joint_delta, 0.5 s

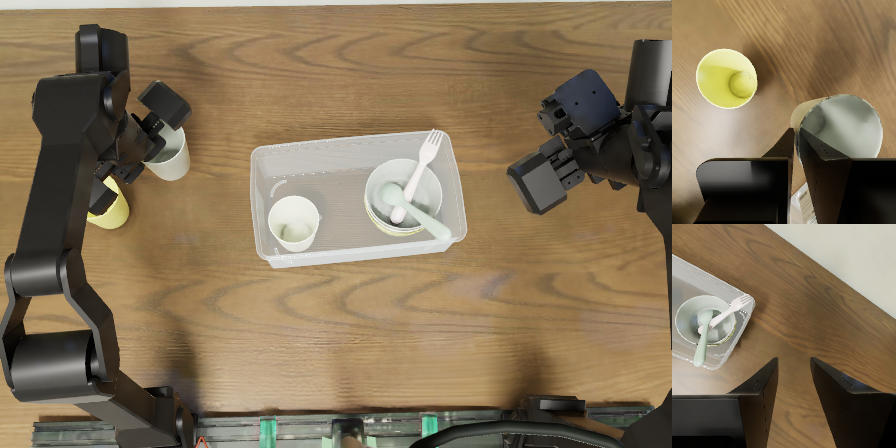R joints -2 82 90 -67 -4 -35, 342 -254 279, 53 5 -85, 49 -83 26, 29. L joints 5 101 89 -65 -5 -47, 372 298 158, 21 10 -97, 78 -61 10, 2. Camera 31 30 888, 32 -1 -95, 0 -100 1

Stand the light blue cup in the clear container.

R500500500500500500501 L441500600404513544498
